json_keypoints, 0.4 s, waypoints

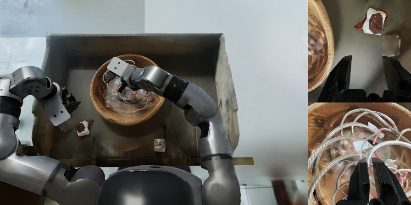R 344 121 94, 33 52 -79, 89 -44 8, 7. L 219 279 128, -12 -8 -99, -56 83 0, 38. Camera 74 -1 665, 32 2 -95, 5 -100 0
{"right": {"points": [304.6, 58.5, 188.8, 332.0, 126.9, 93.1, 356.1, 115.0, 95.3]}, "left": {"points": [233.5, 287.9, 247.1, 203.0, 302.8, 128.4, 235.2, 254.9, 128.2]}}

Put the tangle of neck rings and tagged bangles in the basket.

{"right": {"points": [305.2, 58.8, 183.2, 335.5, 125.4, 87.6, 353.4, 116.6, 89.2]}, "left": {"points": [233.4, 288.0, 247.2, 202.7, 303.1, 128.5, 235.4, 254.3, 128.3]}}
